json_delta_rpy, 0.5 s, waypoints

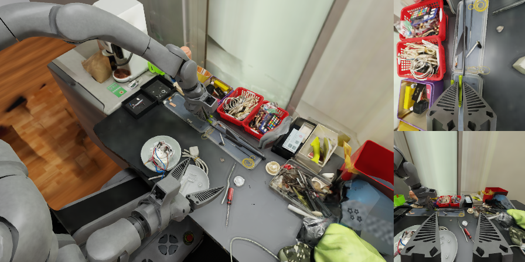R 351 -259 239, 93 2 -37, 2 -100 2, 119. L 626 -20 26, 26 -10 -96, -96 -8 -26, 10. Camera 93 -467 955, 41 38 -83, 69 -72 1

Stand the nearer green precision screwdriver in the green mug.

{"left": {"position": {"x": -1.0, "y": 55.3, "z": 115.3}, "rotation": {"roll": -16.1, "pitch": -6.1, "yaw": 26.3}, "grip": 0.00}}
